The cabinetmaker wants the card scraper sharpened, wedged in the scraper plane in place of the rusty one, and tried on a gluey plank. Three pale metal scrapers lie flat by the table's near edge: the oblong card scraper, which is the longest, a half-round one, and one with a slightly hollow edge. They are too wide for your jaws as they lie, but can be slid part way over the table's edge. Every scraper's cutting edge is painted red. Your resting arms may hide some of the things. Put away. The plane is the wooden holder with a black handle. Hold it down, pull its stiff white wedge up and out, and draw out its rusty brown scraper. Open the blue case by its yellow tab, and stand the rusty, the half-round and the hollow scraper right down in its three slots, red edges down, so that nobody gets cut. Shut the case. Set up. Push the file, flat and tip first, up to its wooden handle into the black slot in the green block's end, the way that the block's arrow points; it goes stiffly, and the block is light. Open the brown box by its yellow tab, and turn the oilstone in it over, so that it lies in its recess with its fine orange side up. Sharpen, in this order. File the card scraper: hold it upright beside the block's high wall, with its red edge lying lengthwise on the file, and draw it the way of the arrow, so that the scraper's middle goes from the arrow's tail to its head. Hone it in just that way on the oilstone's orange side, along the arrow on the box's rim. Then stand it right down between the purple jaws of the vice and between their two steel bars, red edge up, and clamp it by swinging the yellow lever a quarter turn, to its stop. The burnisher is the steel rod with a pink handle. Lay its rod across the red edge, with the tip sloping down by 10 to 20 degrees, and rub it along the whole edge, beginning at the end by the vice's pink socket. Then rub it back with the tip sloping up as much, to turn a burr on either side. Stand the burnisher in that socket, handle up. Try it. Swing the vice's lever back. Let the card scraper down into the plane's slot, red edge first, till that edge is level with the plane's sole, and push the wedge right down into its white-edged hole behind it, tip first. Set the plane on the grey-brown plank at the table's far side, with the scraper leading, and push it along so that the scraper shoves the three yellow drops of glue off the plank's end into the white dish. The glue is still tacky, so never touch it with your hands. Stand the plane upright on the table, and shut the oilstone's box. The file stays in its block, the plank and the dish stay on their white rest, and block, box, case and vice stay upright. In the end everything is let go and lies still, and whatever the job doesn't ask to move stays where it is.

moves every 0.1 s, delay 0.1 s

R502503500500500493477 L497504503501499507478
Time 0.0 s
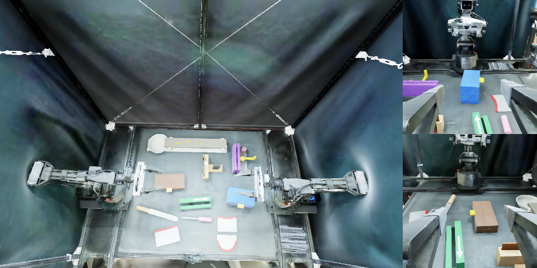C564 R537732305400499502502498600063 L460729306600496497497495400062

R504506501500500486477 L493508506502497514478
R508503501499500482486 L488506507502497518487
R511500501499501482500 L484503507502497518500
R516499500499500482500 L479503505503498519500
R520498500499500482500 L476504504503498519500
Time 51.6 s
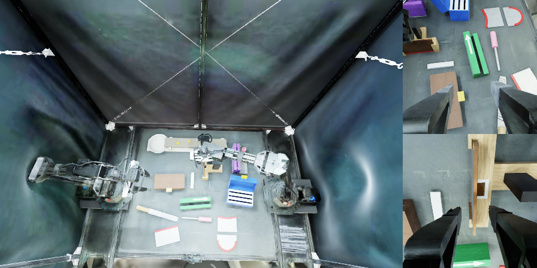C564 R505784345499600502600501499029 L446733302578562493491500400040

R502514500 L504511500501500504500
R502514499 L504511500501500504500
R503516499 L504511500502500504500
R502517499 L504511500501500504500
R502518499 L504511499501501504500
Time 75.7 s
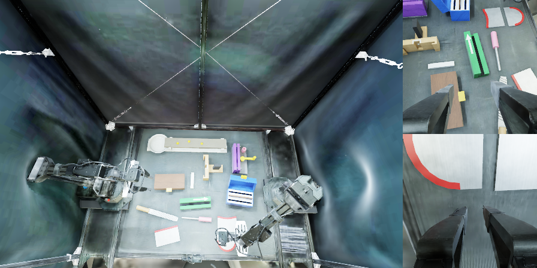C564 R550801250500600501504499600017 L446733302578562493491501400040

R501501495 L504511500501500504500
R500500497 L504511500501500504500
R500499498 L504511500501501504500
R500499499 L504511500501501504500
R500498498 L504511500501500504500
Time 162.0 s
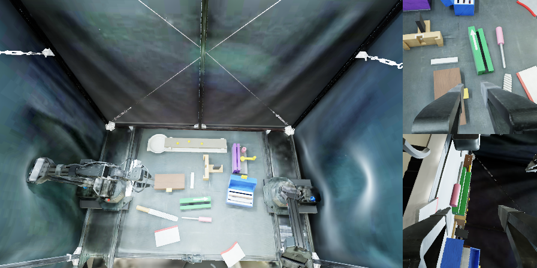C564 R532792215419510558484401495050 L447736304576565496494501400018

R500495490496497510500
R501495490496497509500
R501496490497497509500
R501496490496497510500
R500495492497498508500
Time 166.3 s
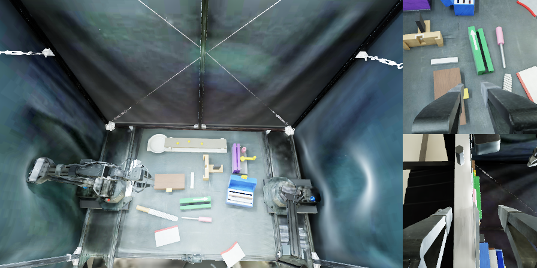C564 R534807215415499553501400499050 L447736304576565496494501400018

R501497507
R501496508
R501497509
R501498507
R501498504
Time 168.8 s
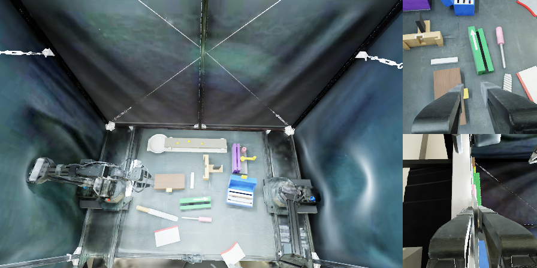C564 R535807219416499554500400499004 L447736304576565496494501400018

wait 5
R499480501
R500461502
R500449518
R500447533
R497451546500503499497
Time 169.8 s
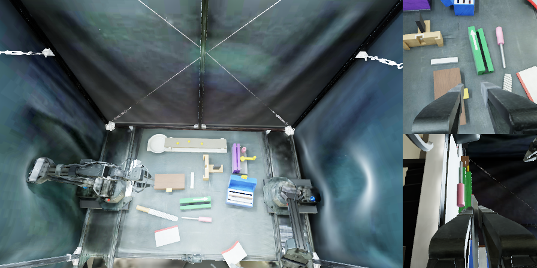C564 R536795222416501554500400501004 L447736304576565496494501400018

R493455552500506497497
R489460551498512494497
R485464547496516492497
R485467544494518490497
R487469543493518489497
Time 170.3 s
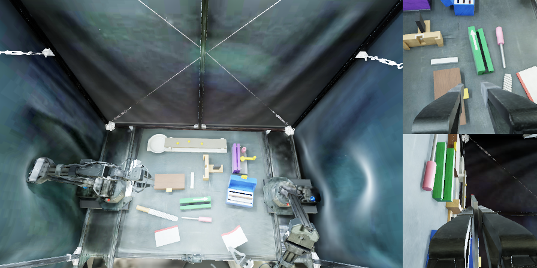C564 R532776241425510566493401508004 L447736304576565496494501400018

R490470543492518488497
R492470543491517488497
R494470542489516488497
R496469542488515489497
R498469541487514489497
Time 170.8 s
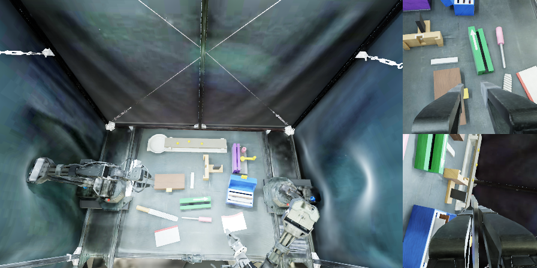C564 R528762260449533579479406526004 L447736304576565496494501400018

R500469541485513489497
R505471540483510490497
R509472539481508492497
R511479536480506494497
R511488536480506494497
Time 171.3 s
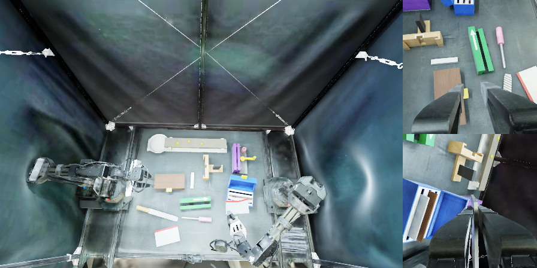C564 R531748278468561573473420554004 L447736304576565496494501400018

R510499535480506495497
R509505534480505495497
R509514531480505497497
R508522529480505497497
R507530525479505499497
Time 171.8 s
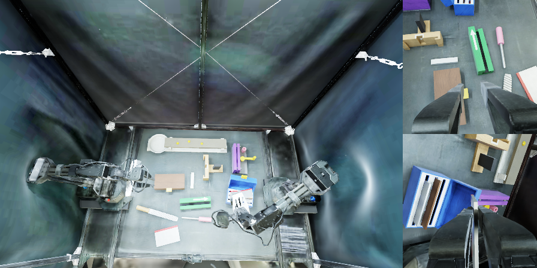C564 R536746293476583551477444580004 L447736304576565496494501400018

R506536523479505500497
R507536518480506504497
R507535514481508505497
R507532510483508507497
R506531509483509507497
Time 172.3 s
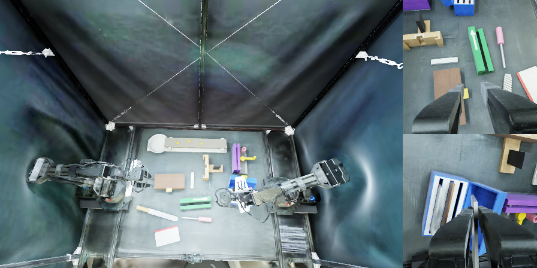C564 R539757302473593525490471595004 L447736304576565496494501400018

R506528509484510508497
R506526509485511508497
R505526509487511508497
R504525508490510507497
R503523506492507505497
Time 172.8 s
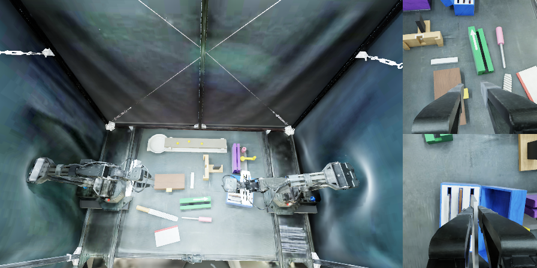C564 R542765306460591509510494599004 L447736304576565496494501400018

R502521503496504502497
R502520501
R502519500
R502518499499499497497
R501518500499499497497
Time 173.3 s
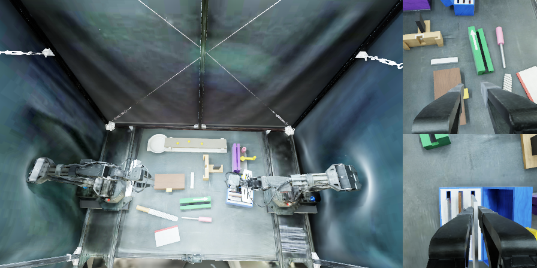C564 R543770307455589507516500599004 L447736304576565496494501400018

R502519500500500497497
R501516501500500497497
R501515500500499496497
R501512500500499496497
R501511500501499496497
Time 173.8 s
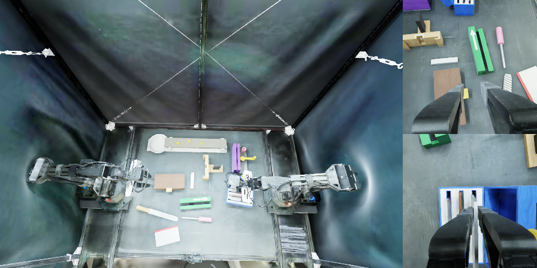C564 R543772307455589506516501599004 L447736304576565496494501400018

R501511501501499496497
R501511501501499496497
R501512500500499496497
R501511500500499496497
R501511500500499496497
R501512500500499496497
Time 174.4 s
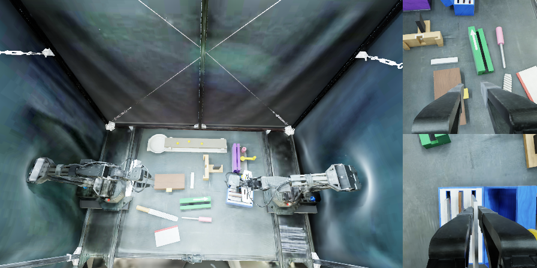C564 R543772307455589506516501599004 L447736304576565496494501400018

R501511500500499496497
R501511501501499496497
R501511501501499496497
R501511500501499496497
R501511500500499496497
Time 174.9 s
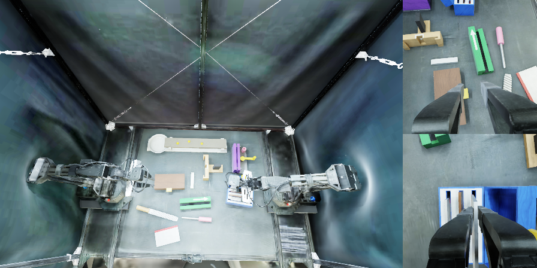C564 R543772307455589506516501599004 L447736304576565496494501400018

R501511500500500496497
R501512500500500496497
R501511500500499496497
R501511500500499496497
R501512501501500496497
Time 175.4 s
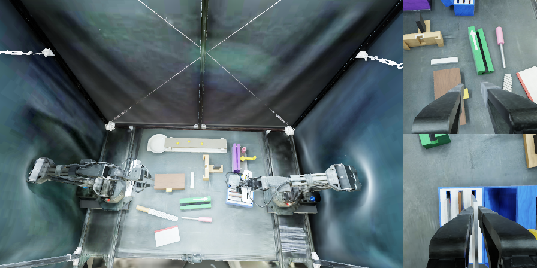C564 R543772307455589506516501599004 L447736304576565496494501400018

R501512502501501496497
R501513502501500496497
R501512501501500496497
R501512500501499496497
R500511499500499496497
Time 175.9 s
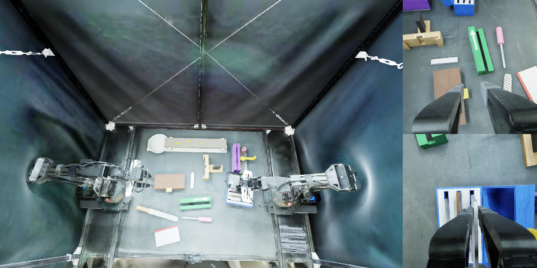C564 R544773308455589508518500598004 L447736304576565496494501400018

R501512499500499496497
R501511499500499496497
R501511499501499496497
R501511500501499496497
R500511499500499497497
R501511499500499496497
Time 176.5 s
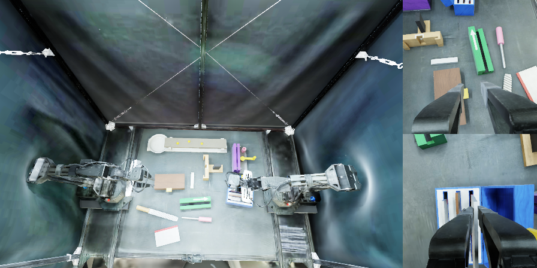C564 R544773308455589508518500598004 L447736304576565496494501400018

R501511499500499496497
R501511499500499496497
R501511499500499496497
R500510500500499497497
R501511500500499496497
R501511499501499496497
R501511499501498496497
R500510499500498496497
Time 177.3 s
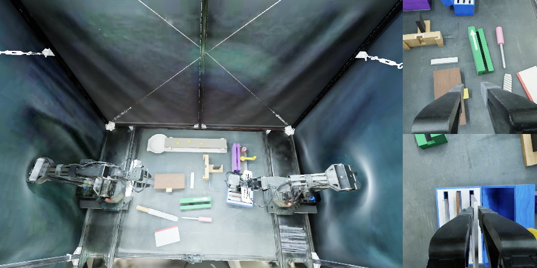C564 R544773308455589508518500598004 L447736304576565496494501400018

R500510499500499496497
R501511500500499496497
R500510500501499497497
R500511500500499497497
R499510499500499497497
R499510499500499497497
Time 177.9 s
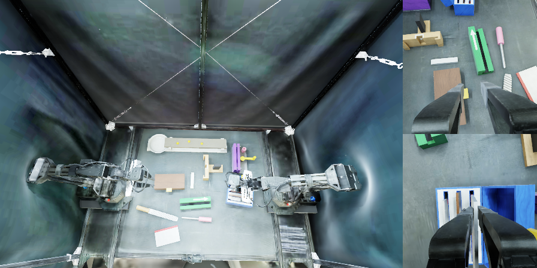C564 R543773308455589508518500598004 L447736304576565496494501400018

R499510499500499497497
R500510499501499497497
R500510500501499497497
R500511500500499496497
R500511499500498496497
R500510499500498497497
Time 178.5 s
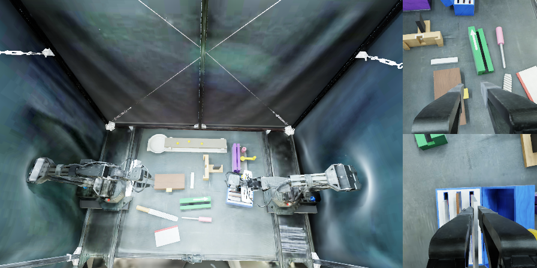C564 R543773308455589508518500598004 L447736304576565496494501400018

R500510499500499497497
R500510500501499497497
R501510500501499496497
R501510500500499496497
R500510499500499497497
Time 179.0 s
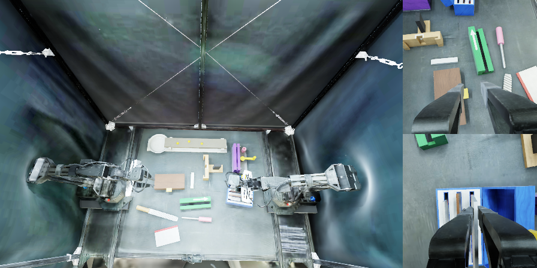C564 R543773308455589508518500598004 L447736304576565496494501400018

R500510499500499497497
R500510500500499497497
R501510500500499496497
R501510500501499496497
R500510500501499497497
R500510500500499497497
